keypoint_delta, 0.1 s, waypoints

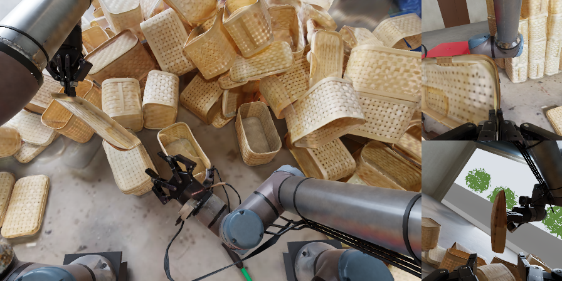R -138 595 204, -77 -8 63, 57 -52 63, 55. L -376 522 382, 2 49 -87, -99 12 4, 4. Camera 956, 2 91 42, 100 -2 0

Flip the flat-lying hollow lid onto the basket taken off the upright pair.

R499501499502497504498502498 L504500503502497499493498499
